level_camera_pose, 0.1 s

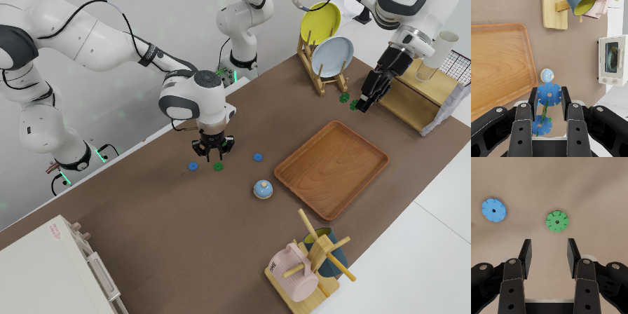R -78 884 587, -1 100 -4, 99 2 17, 41. L 353 642 596, -50 70 -50, -63 -70 -35, 32. Camera 957, 0 83 55, 100 1 0
R480721397499600496599502517041 L588660399450570450437430465032

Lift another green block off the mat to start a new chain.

R483728398496600499598504521041 L594667401453576454438435456000
